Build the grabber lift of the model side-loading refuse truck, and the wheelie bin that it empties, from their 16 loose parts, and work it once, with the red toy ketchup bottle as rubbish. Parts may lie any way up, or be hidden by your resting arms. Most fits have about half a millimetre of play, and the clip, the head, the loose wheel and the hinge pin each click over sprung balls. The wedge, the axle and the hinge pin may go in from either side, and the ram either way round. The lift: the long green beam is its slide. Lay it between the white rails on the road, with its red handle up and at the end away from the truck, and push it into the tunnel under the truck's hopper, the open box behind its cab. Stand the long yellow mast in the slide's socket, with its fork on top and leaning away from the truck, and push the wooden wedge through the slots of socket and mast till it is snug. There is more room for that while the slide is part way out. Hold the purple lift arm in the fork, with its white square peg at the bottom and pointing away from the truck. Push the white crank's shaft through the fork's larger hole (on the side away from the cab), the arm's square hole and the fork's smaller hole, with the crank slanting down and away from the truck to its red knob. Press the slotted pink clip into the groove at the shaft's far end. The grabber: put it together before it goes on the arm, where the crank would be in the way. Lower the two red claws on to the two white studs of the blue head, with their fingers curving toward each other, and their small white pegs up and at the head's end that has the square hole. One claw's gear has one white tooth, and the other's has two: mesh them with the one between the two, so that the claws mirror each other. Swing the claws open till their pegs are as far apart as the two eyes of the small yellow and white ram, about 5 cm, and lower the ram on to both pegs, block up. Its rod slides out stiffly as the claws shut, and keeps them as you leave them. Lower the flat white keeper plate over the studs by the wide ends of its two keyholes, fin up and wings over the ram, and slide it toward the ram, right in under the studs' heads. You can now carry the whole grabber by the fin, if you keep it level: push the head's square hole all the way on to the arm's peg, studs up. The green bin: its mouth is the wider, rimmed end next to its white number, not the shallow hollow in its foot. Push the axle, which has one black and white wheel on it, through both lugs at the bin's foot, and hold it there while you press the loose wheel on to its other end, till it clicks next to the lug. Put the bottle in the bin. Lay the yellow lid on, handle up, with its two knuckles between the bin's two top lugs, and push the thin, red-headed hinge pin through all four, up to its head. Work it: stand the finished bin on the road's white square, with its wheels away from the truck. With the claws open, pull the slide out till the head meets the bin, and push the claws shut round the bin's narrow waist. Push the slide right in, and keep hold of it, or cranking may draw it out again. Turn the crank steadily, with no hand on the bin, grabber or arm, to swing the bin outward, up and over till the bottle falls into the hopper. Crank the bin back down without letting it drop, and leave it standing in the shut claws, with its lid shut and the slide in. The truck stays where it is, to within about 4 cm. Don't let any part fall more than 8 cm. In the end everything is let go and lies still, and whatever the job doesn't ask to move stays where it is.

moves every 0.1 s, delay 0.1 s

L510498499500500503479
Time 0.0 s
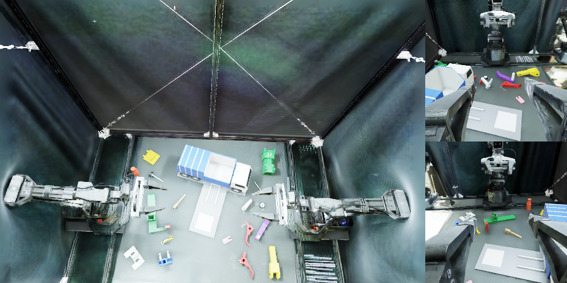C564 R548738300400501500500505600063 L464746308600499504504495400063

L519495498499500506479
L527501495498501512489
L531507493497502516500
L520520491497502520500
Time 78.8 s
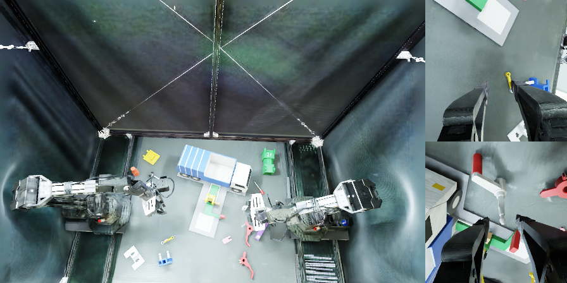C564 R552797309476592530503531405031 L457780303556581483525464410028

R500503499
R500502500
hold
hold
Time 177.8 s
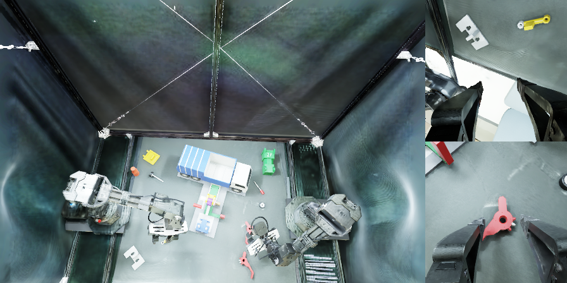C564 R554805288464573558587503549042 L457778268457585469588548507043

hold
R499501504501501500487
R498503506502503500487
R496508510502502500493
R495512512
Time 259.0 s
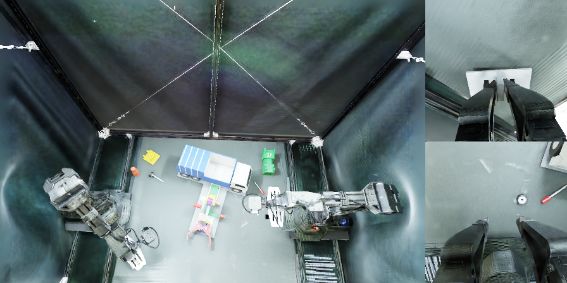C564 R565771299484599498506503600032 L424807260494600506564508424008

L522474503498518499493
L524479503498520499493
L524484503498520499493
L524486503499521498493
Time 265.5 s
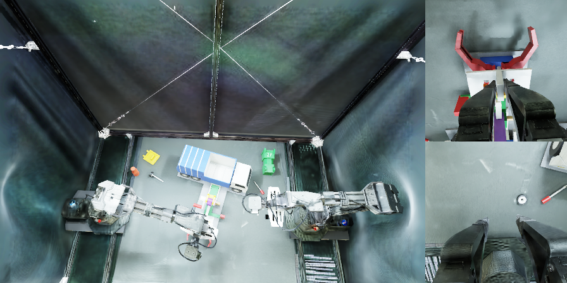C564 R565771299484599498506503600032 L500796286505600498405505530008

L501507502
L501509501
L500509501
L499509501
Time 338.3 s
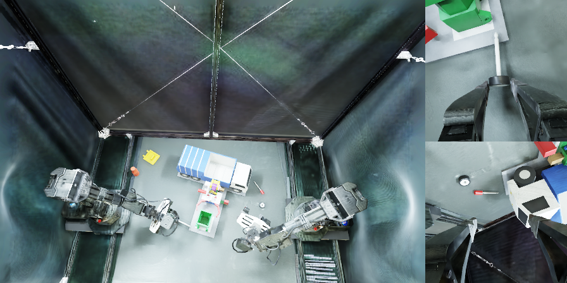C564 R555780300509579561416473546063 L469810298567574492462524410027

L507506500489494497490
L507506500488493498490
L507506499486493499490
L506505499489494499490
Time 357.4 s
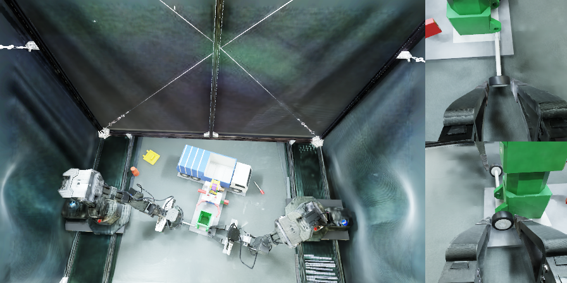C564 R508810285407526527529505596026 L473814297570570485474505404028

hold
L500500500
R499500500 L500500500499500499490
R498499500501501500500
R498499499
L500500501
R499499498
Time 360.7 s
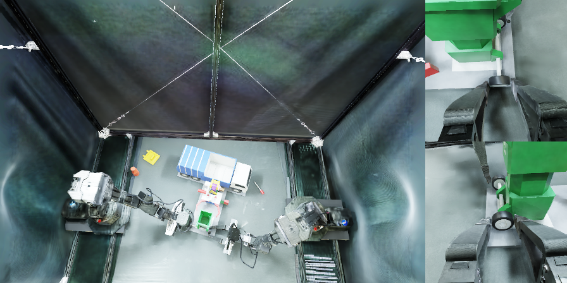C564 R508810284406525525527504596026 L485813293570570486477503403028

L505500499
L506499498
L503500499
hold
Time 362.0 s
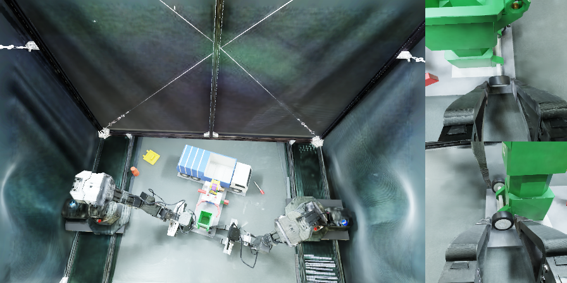C564 R508810285406525525527505596026 L487813293570570486477504403028

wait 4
R500500501
L501500499
L502500500
L504500500499499501490
L505500499
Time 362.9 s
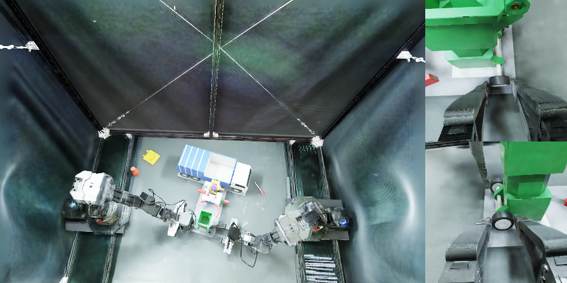C564 R508810285406525525527505596026 L487813293570570486477503403028

L506501499
L507500498
L505500499
L502500499
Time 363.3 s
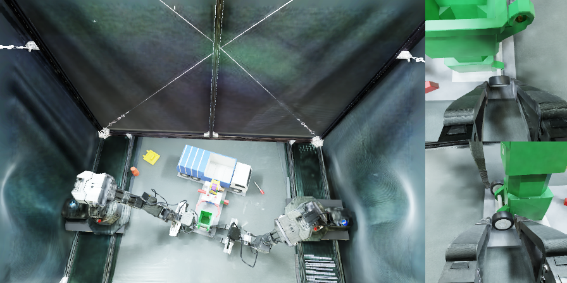C564 R509810285406525525527504596026 L489813292570570486478503403028

hold
hold
R498500500 L504500499
R497499501 L507500498
R496499501 L508501498
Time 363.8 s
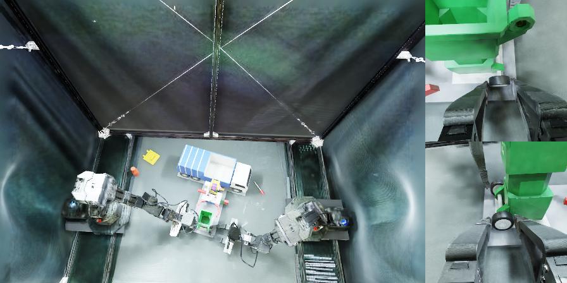C564 R509810285407525525527504596026 L490813292570570486478503403028

R496499501 L509500498
R496499501 L506500499
R497499500 L503500499
R496499500 L500500499
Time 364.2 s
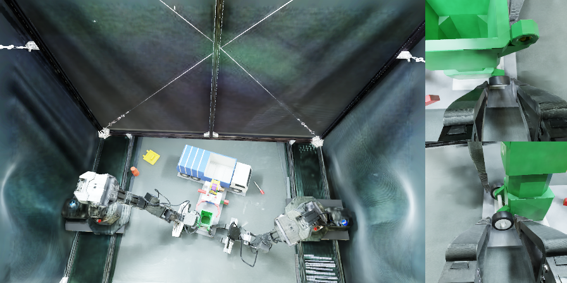C564 R508810286407526525527504596026 L491813292570570486478503403028

R497499501 L499500500
R498499500
R500498500
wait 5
R500499500500500500514 L499500500501500500514
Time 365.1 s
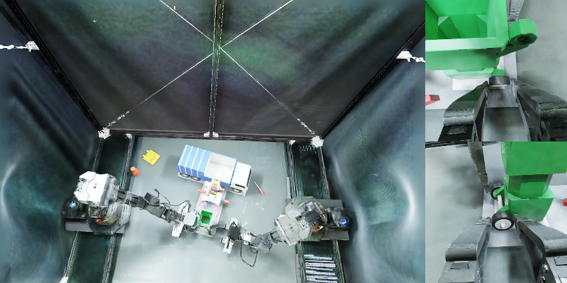C564 R508810286406525525527504596026 L491813292570570486478502403028

R500500500500500500510 L499500500500500500510
R500500500500500500505 L499500499500499500508
hold
hold
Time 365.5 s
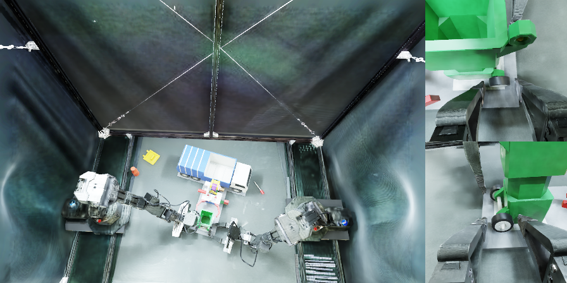C564 R508810286406525525527505596036 L491813292570570486478503402037

hold
R507500497 L494495502
R514498496 L490490503
R525496492 L485480506
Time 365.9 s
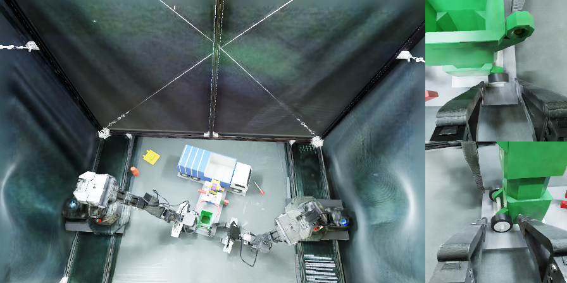C564 R509809286407524526528505596036 L489813292569571486478503403037

R533494490 L481474507
R525474492 L491458512504501493500
R514455496 L502445516509501488500
R508459501496498498500 L506445518511500487500
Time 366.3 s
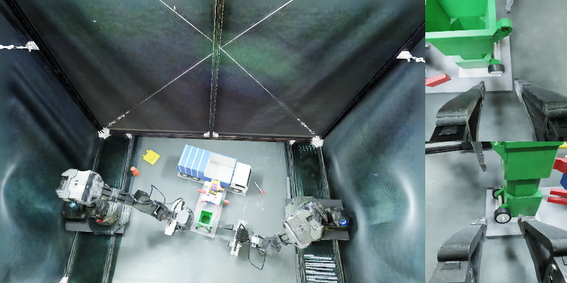C564 R516799283406524525527505596036 L486800294574566488477508403037

R508474502493496496500 L504452519511499490500
R508484502492495495500 L503457518511499492500
R506492503495496496500 L503468513508499494500
R508494502494495495500 L502468514508499494500
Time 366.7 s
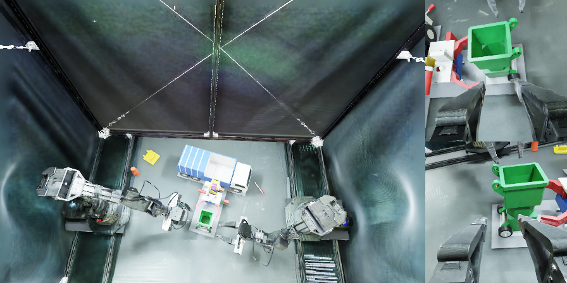C564 R517789283406528519523514596036 L485786300580560496479522405037

R511495503492494493500 L500464518509498494500
R512493504490493492500 L498459521510498493500
R509497504494495494500 L500468516506498494500
R511498504495494493500 L497470519505496496500
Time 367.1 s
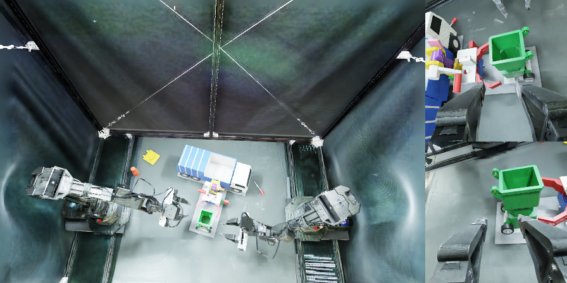C564 R520784285407535508517523596036 L483775306584555504481536409037

R514498503494493492500 L493468523506495496500
R517496506493493491500 L490463527507494495500
R513500506496495493500 L494472520505495496500
R514501505498495493500 L491476521505495498500
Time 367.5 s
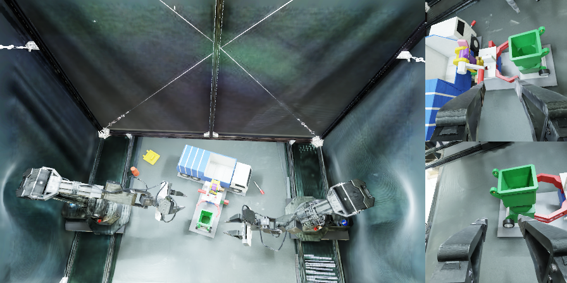C564 R524781287409541500514530594036 L479767312585551511486542411037

R516502505498495491500 L487475525507495499500
R518501507498495490500 L483471530507493498500
R513503506498497492500 L488478523504494498500
R514504505500497491500 L486481522504494499500
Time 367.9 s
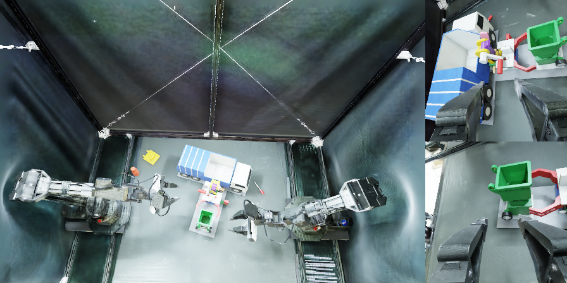C564 R528778289412547494511532594036 L473760320585549520491550414037

R516504505501496489500 L482482526505494501500
R519503507502496488500 L477481530506492501500
R512503507501497492500 L484485524504493501500
R511501506502497491500 L483488522503493502500
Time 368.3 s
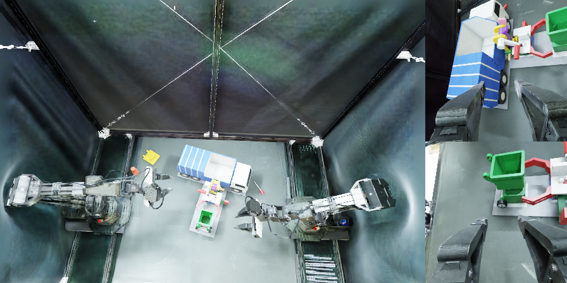C564 R535777291418556491510530595036 L465756329582549530496557418037

R513501506504497489500 L478490525504493504500
R514499509505498488500 L474489530504491504500
R509500507505498491500 L482490523503493502500
R509501506507497491500 L481494521502493504500
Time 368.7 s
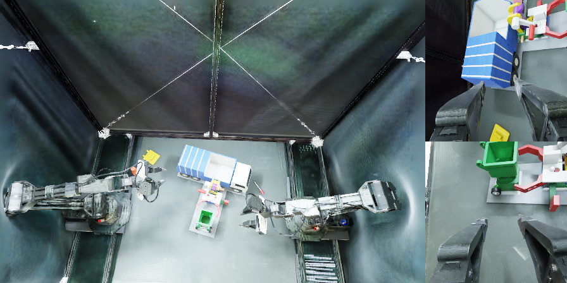C564 R539776293424564490511527596036 L457754336577551538499561421037

R511500508507498489500 L476497523502492507500
R513500509508498487500 L470498528502490508500
R508500507506499490500 L479498520500492506500
R508502506506500490500 L479501519499492507500
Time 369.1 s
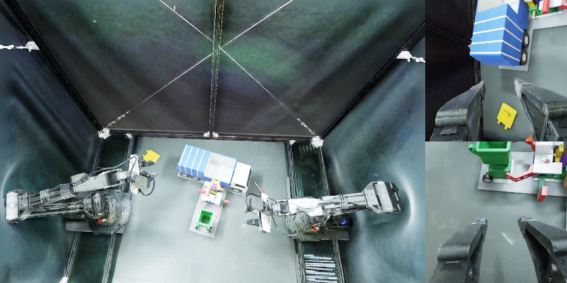C564 R544776295432573494510517598036 L447755344568557546500563423037

R509502507507500488500 L476505520499492510500
R511501507508499487500 L471507523498490511500
R513504507508499486500 L470510522496490512500
R515507508508499486500 L470514520494490513500
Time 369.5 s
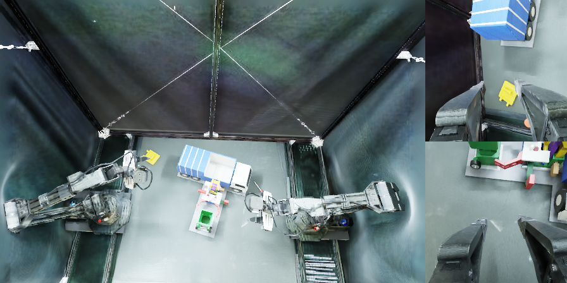C564 R549776299443582501512507599036 L437758350555566551498562422037

R513509506507500488500 L476512516494492511500
R506506503504500492500 L477516514492493513500
R500503499502499496500 L476520513490493515500
R498502499 L483515511491494511500
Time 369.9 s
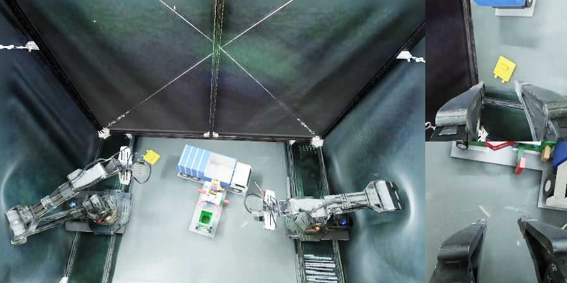C564 R552778300451587506513501599036 L427765354539578549495555417037

R497502498 L483516509489495510500
R497502498 L481520509486496512500
R497502498 L479525508483495514500
R498502498 L480527506481495513500
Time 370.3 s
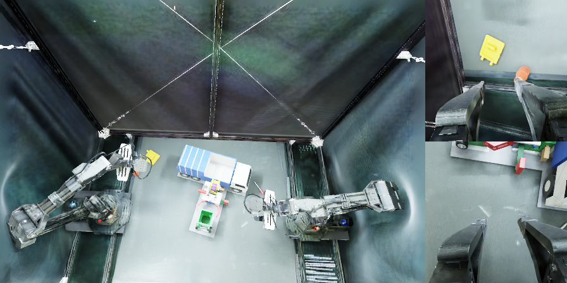C564 R552778300451587506512501599036 L420773356523589538491541409037

R498502499 L483526503481497511500
L486523503482497509500
L491517503486497506500
L494514502489497505500
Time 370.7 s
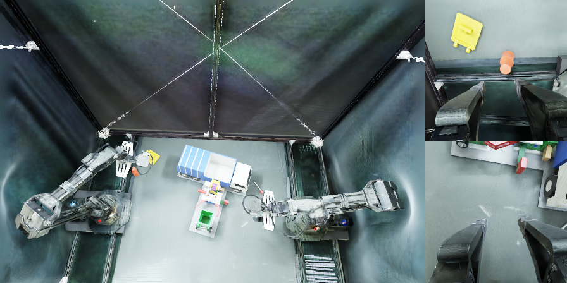C564 R552778300452588506512500599036 L414782357510598519490520403037

L495512502491497504500
L497510502493498503500
L497508503494498502500
L498507503495498501500
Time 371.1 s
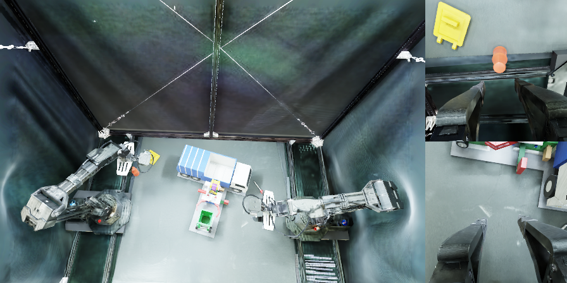C564 R552778300452587506512500599036 L412786356505599511491511401037

L498506503495498501500
L499506503496498501500
L498506503496498501500
L499504503497498501500
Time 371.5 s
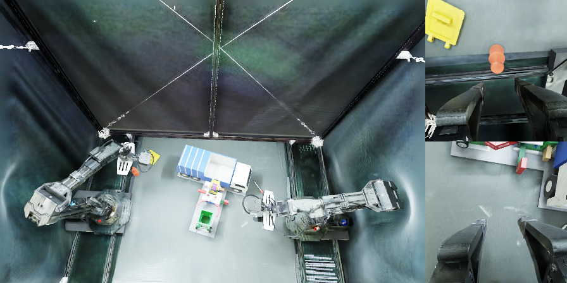C564 R552778300452587506512500599036 L411789356502600506492506401037

L500502503
L502500503
L502499503
L502499503
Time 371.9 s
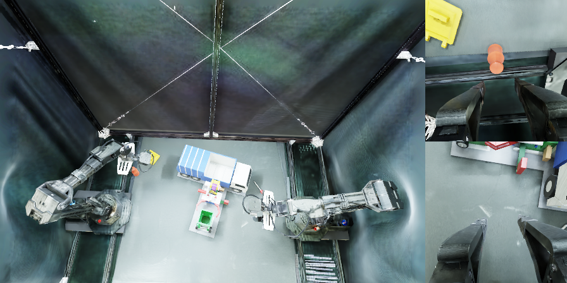C564 R552778300452587506512500599036 L410790356502600505493505400037

L502499503
L501499503
L501499502
hold
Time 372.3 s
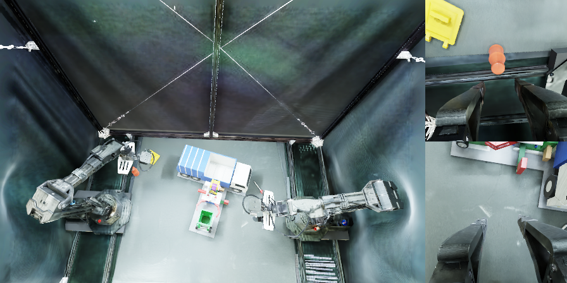C564 R552778300452587506512500599036 L411789357502600505493505400037

hold
hold
L500503500500501498500
L499506499501502497500
L499513499501502498500
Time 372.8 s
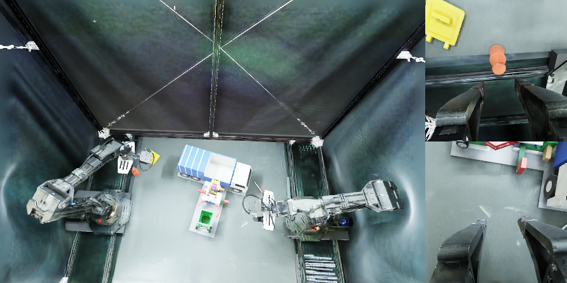C564 R552778300452587506512500599036 L411790358504600505493505400037

L499518497
L499519496
L499514496
L499512495
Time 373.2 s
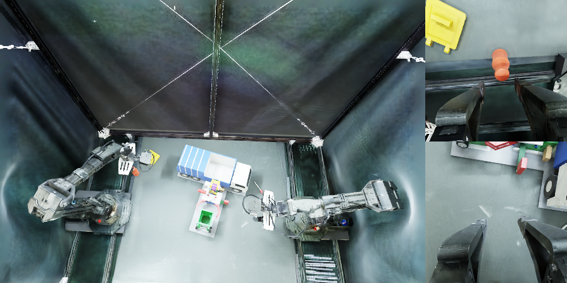C564 R552778300452587506512500599036 L411794358505600506492507401037

L499512495
L499513495
L499512495
L499513495
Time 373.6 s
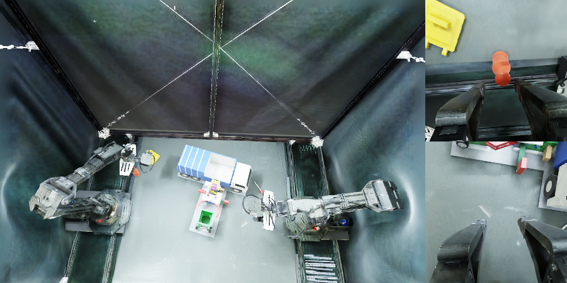C564 R552778300452587506512500599036 L411797358505600506492507401037

L499513495
L499510495
L499506495
L498504495
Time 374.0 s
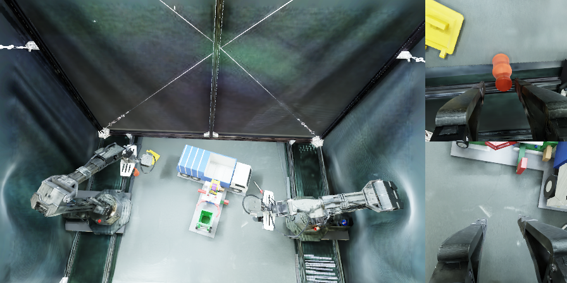C564 R552778300452587506512500599036 L411799358505600506493507401037

L499504495
L498504494
L498504495
L499502496
L500501498
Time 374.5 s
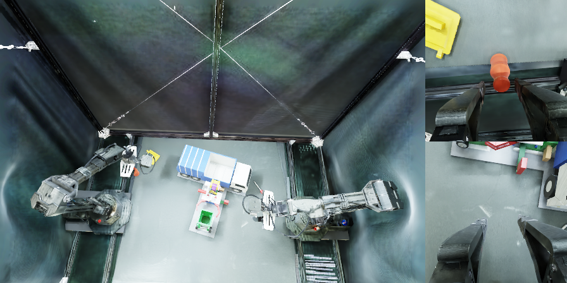C564 R552778300452587506512500599036 L411800357504600505492506400037

hold
hold
L500500499500500500463
L501500499500500500463
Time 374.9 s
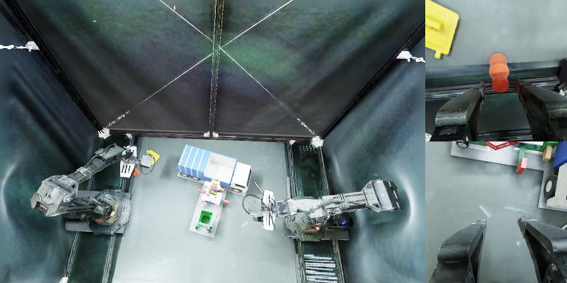C564 R552778300452587506512500599036 L411800357504600505492506400023

L500500500500500500478
L500500500500500500481
L500500500500500500482
L500500500500499500482
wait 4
L500486500
L500472500
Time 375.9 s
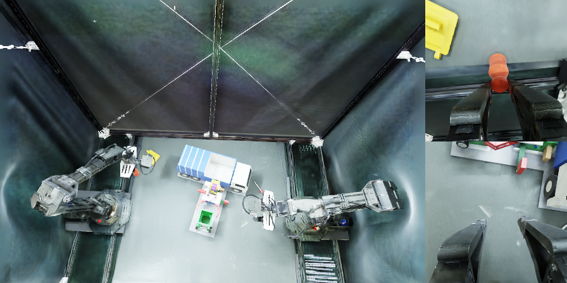C564 R552778300452587506512500599036 L410800356504600505492505400019

L501475503
L501485504
L502493504
L502495504
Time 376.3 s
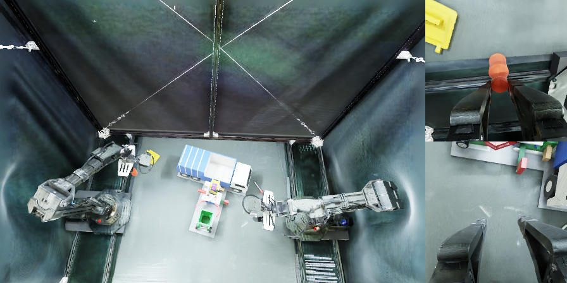C564 R552778300452587506512500599036 L410795355504600504492504400019

L502495505
L502495505
L502497504
L501498502
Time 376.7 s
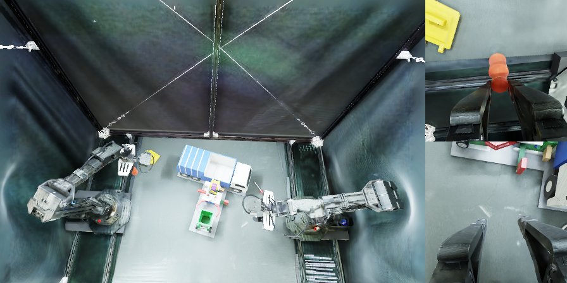C564 R552778300452587506512500599036 L410794356504600505492505400019

hold
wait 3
R513492500 L509496494
R525485500 L518493487
R529482499 L528489481500502500490
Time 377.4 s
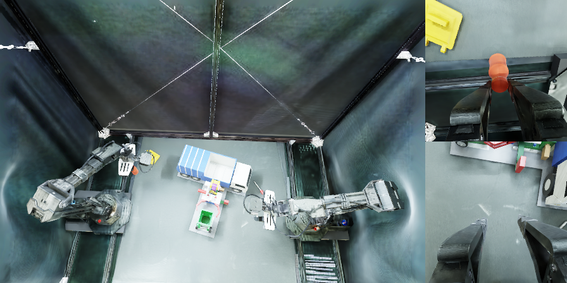C564 R555775300451587506513500599036 L413792355504600505494506400019

R528487498 L532488479500503500490
R526491497 L533487479500504500490
R519496498 L523491484500503500490
R511500498 L523490484500503500490
